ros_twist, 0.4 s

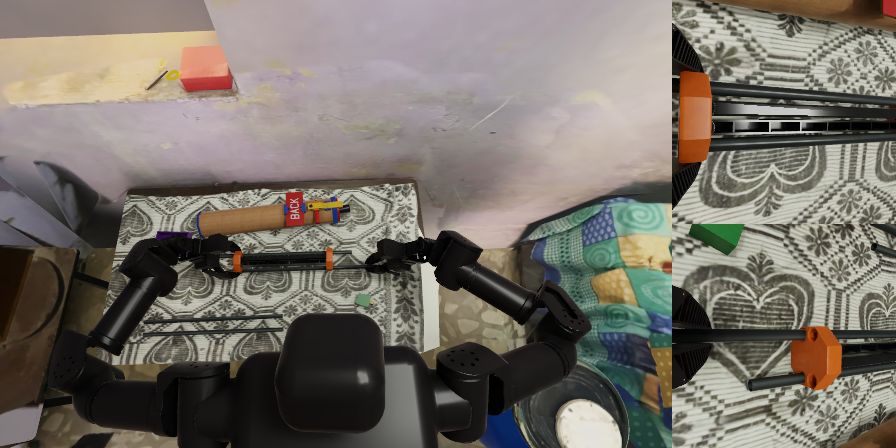R 347 -128 33, 0 63 -78, 100 -1 0, 12. L 375 294 35, 0 -53 -85, -100 0 1, 68. Camera 72 -13 1153, 35 -1 -94, -4 -100 -1

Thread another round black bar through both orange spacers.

right_twist: {linear: {x: 0.000, y: 0.000, z: 0.000}, angular: {x: 0.00, y: 0.00, z: 0.00}}
right_gripper: {position: 0.000}
left_twist: {linear: {x: -0.001, y: -0.011, z: 0.003}, angular: {x: 0.01, y: 0.00, z: 0.00}}
left_gripper: {position: 0.052}
